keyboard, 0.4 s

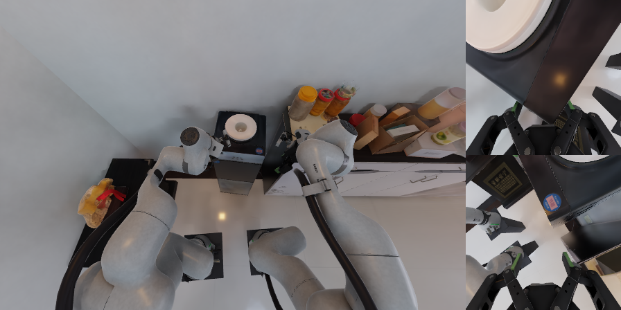R 230 704 310, -39 92 3, 49 18 85, 85. L -108 757 430, 12 92 38, 34 32 -88, 86. Camera 1662, 0 89 46, 100 0 0

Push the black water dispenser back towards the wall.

R> a7 f5 w3 e2 x1 L> a6 w20 e4
